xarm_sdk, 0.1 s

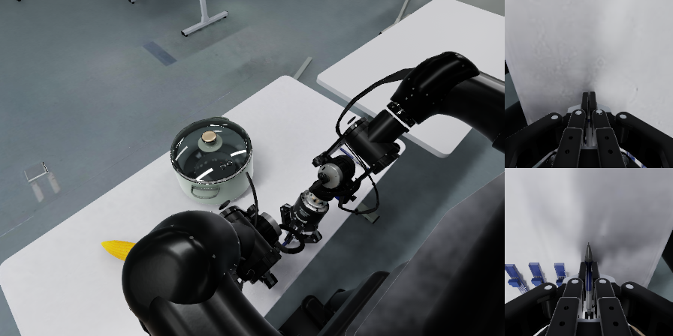R 286 -18 18, -1 37 -93, -100 -2 0, 8. L 283 113 16, 0 1 -100, 100 1 0, 5. Camera 166 219 725, 43 -36 -83, -64 -77 0
right.set_servo_cartesian([286.5, -18.0, 17.8, 179.9, 21.7, -88.7])
right.set_gripper_position(80)
left.set_servo_cartesian([282.9, 112.5, 16.3, 179.9, -0.5, 90.8])
left.set_gripper_position(47)

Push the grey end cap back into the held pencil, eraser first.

right.set_servo_cartesian([286.6, -18.3, 17.7, 179.9, 21.7, -88.7])
right.set_gripper_position(0)
left.set_servo_cartesian([282.5, 104.1, 16.4, 179.9, -0.1, 90.7])
left.set_gripper_position(0)
